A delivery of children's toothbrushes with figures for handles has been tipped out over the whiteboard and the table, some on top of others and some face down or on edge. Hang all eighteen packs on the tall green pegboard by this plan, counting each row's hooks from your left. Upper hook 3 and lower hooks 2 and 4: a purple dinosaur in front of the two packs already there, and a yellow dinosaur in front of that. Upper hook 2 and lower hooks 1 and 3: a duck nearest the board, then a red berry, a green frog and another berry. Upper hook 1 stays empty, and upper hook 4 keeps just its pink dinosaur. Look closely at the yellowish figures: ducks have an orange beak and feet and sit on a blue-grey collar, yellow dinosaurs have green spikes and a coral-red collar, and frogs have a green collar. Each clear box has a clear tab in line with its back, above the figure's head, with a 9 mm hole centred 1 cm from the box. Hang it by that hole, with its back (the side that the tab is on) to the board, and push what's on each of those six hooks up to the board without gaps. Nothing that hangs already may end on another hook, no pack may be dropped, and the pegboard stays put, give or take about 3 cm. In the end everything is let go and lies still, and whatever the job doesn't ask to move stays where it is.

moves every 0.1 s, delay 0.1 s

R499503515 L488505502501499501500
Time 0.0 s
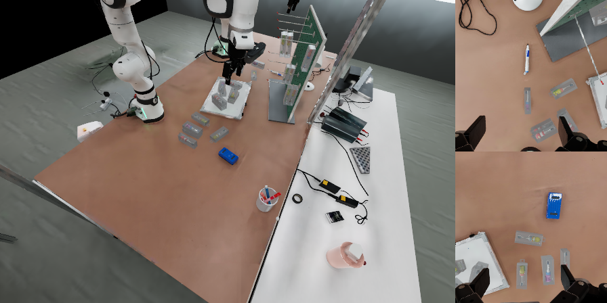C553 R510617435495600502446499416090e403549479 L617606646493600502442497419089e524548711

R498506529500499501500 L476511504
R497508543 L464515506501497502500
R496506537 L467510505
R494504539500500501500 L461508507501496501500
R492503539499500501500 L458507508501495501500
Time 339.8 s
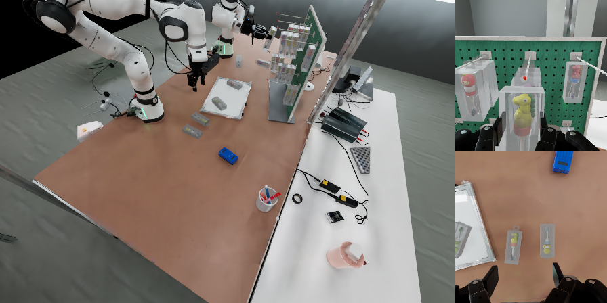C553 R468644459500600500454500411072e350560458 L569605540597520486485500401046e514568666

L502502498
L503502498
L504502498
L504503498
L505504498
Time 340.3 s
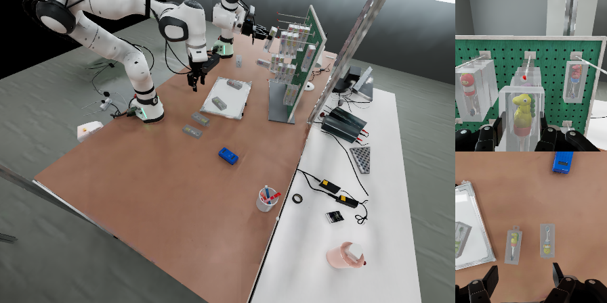C553 R468644459500600500454500411072e350560458 L570606540597520486485500401046e515568666

L505504498
L505503498
L505502498
L506501498
L506500498
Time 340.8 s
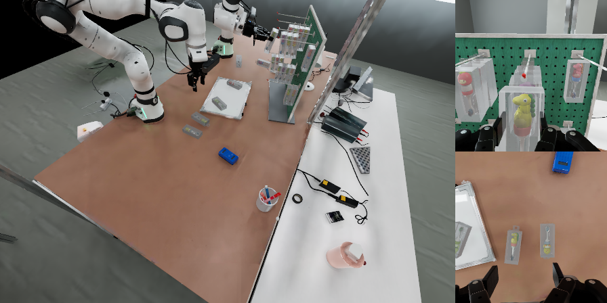C553 R468644459500600500454500411072e350560458 L572607540597520486486500401046e515568666

L505499498
L503499499
L501499499
hold
hold
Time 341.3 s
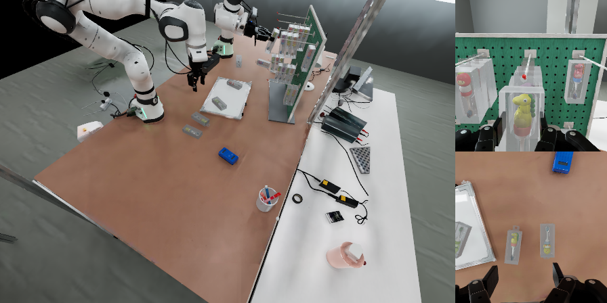C553 R468644459500600500454500411072e350560458 L573607540597520486486500401046e516568666

hold
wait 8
L510501498500500498490
L521501496499500495490
L532502494498500491490
L539504494497500487490
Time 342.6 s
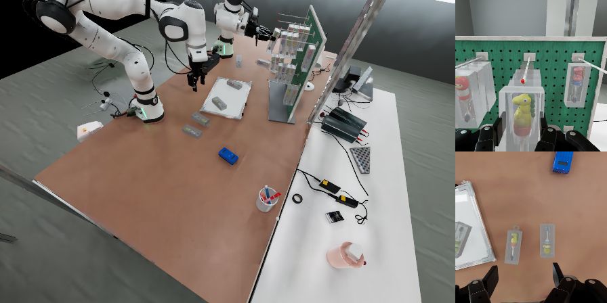C553 R468644459500600500454500411072e350560458 L576607539597517485485500401046e516569665

L541506494497500486490
L538505495497500487490
L527504496498500492490
L523501497499500496490
L520498497
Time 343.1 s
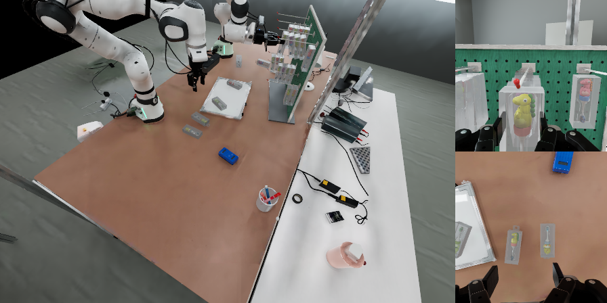C553 R468644459500600500454500411072e350560458 L589609537599501485485500401046e519573661

L520498497
L516499498
L515500499
L513500499
L513500498
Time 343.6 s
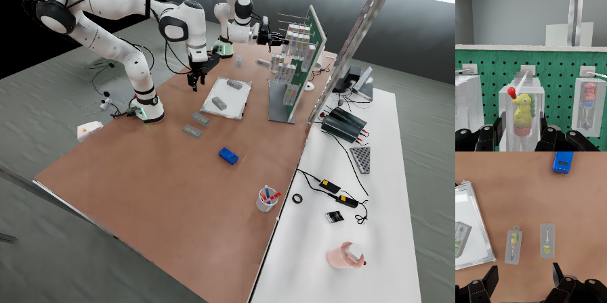C553 R468644459500600500454500411072e350560458 L594608536599500485485499401046e521574661

L512500498
L512501498
L513501499
L512501499
L510500499
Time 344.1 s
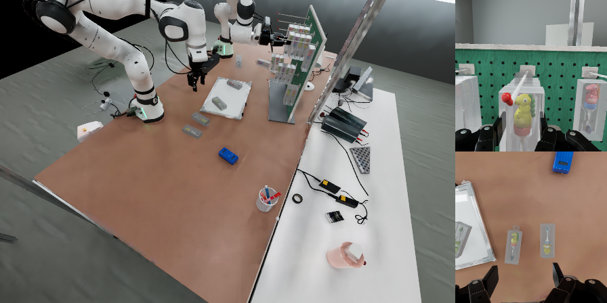C553 R468644459500600500454500411072e350560458 L597608536599500485485499401046e522575660

L508500499
L505500500
L504500500
L504500500
L504500500
L504500500
L504500500
L503500500
L503500500
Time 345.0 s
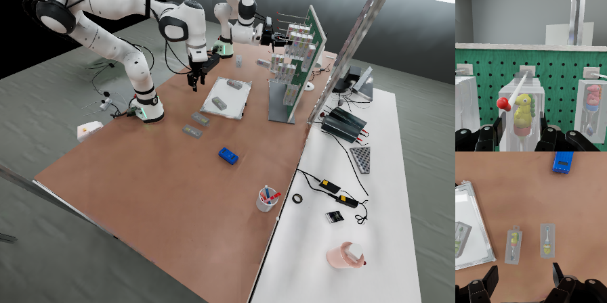C553 R468644459500600500454500411072e350560458 L599609535599500485485499401046e522575660

L502500500
L502500500
R501511493501507502500 L502500500500499500526
R503522487501514505500 L502500500500499500526
R504530484501520507500 L487500503499499500526
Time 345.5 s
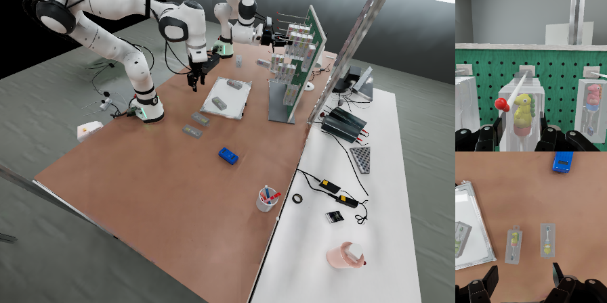C553 R468644459499600501453501412072e350559458 L599609535599500485485499401048e522575660

R507536483500523509500 L471500505499500500520
R510531486499520508500 L464501505500500500507
R512532485498520509500 L453503513497502506500
R512533485497522510500 L448506522495504511500
R512528486497519508500 L455507527495503512500
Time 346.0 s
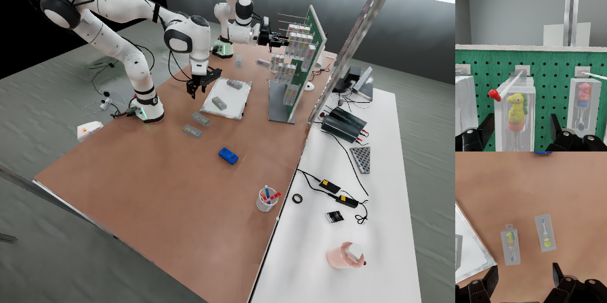C553 R468654455490599507434499425072e358555460 L593609533599501483483498401071e521575660

R512530486496520509500 L456506539493504517500
R512532486496522510500 L457508546492504521500
R510526488496518508500 L466508543494503518500
R510529487495519509500 L465508548494502519500
R510531487495521511500 L463513551493501521500
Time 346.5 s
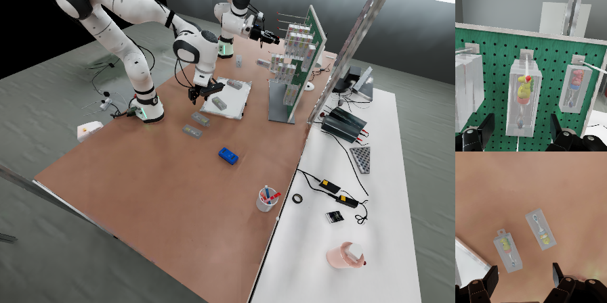C553 R469662453481598510420491441072e372551465 L582610539596518477479488403071e519566669

R510534486494524512500 L459517554492500525500
R511536484493525513500 L457517557491499526500
R511537482491526514500 L457515559491498526500
R510537482490526514500 L457514560491497525500
R510536481489526514500 L457515560490496525500
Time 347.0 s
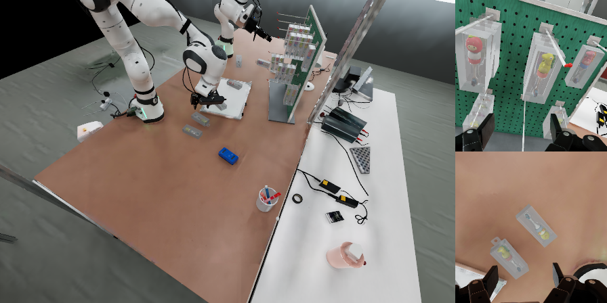C553 R470671451471594516409478465072e390549472 L571614549586543473483474405071e517557683

R508535481488526514500 L457516560490495525500
R507533481487526514500 L456516560489494525500
R505531481487526514500 L457516560489494524500
R503529481487526513500 L456516560488494524500
R501527481488526513500 L457517560487494524500
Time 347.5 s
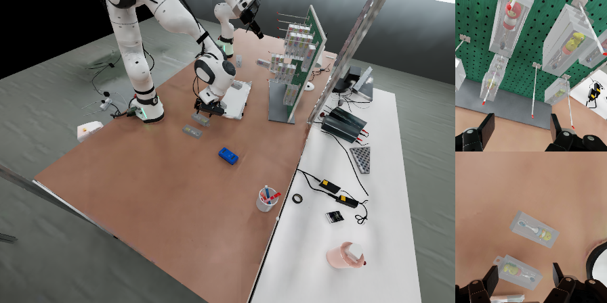C553 R473681449463591518407463496072e409551481 L559617560570564468495459409071e512550698

R500525481488527512500 L457517560486493524500
R499524481488527512500e540519509 L458517560486493523500
R498523481487527512500 L458517560486494523500
R498522483487527511500 L457517559486495523500
R498521485488528511500 L456518558486496523500
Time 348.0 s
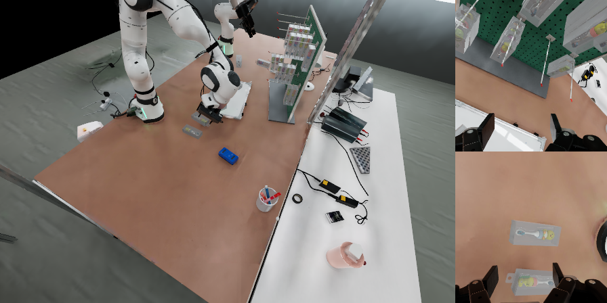C553 R474688446458588519416454528072e422556486 L546619571551574457511445417071e507547715

R498520486488528511500 L455518558486496524500
R498519486487527511500 L454519556487497525500
R498519485487527511500 L454519555487498525500
R497518485486527510500 L454520551489499525500
R496517485486527510500 L455521549490500526500
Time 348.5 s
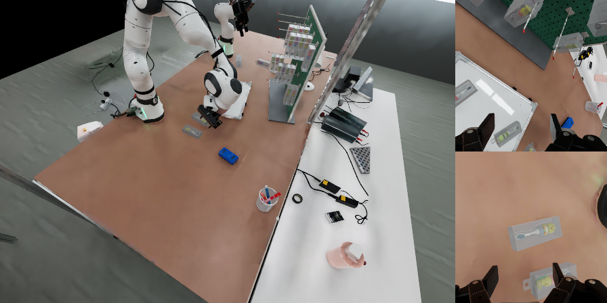C553 R476693445456587523435452558072e429560488 L532621581530576442527435429071e505547731

R495514485490520508500 L466520542494500520500
R495512485490520509500 L469523535497500521500
R495511485489521509500 L471525529498500522500
R495510486490518508500 L474523524500501519500
R494511486489519509500 L479520523501500514500
